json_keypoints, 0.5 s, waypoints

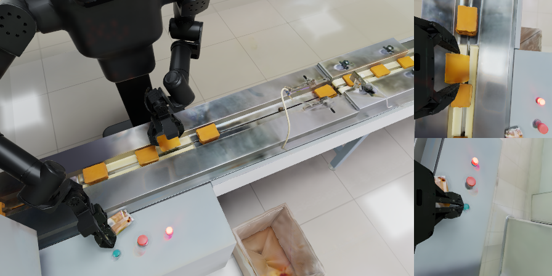R 436 -274 49, 52 10 -85, 18 -98 -1, 0. L 127 52 61, 12 1 -99, 5 -100 -1, 87. Camera 748 -39 1087, -48 21 -85, 40 92 0
{"right": {"points": [373.5, -285.7, 150.8, 434.4, -264.1, 49.2, 437.9, -283.8, 49.1]}, "left": {"points": [111.6, 50.4, 180.5, 129.3, -1.5, 61.0, 123.7, 105.7, 61.9]}}

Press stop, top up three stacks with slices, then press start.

{"right": {"points": [373.5, -286.0, 151.0, 434.6, -264.3, 49.4, 438.1, -284.0, 49.3]}, "left": {"points": [118.7, -25.5, 175.8, 134.7, -77.2, 56.7, 132.5, 27.2, 56.8]}}
